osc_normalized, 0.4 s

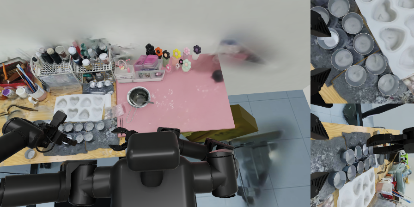R 233 212 50, 17 87 -46, 98 -19 0, 67. L 242 438 60, 9 -5 -99, -52 -85 0, 64. Camera -24 -9 1160, 38 -2 -93, -6 -100 0

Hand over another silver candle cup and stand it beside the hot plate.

[0.000, 0.000, 0.000, 0.000, 0.000, 0.000, -0.25, 0.111, -0.412, -0.099, 0.001, 0.003, -0.267, -0.19]
